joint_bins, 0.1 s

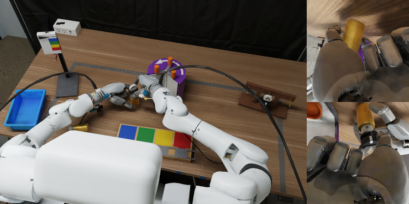R joints -14 -29 -70 -102 -12 -41 7, 578 110 98, 6 57 -82, -100 7 -2, 41, tips -23 -131 245, -21 -185 246, -3 -139 141, 17 -141 135, 35 -148 125. L joints 35 37 37 -61 16 -30 -4, 581 115 22, 0 -67 -74, 100 0 0, 55, tips -66 133 225, -65 199 226, -30 149 127, -9 151 124, 10 157 116. Camera -168 -104 1093, 58 10 -81, 17 -98 0

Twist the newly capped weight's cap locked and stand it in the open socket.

127 129 128 130 128 129 127 0 128 128 128 128 128 128 128 128 128 128 128 128 128 128 128 128 128 128 128 128 128 128 153 128 128 128 128 128 128 128 128 128 128 128 128 128 128 128
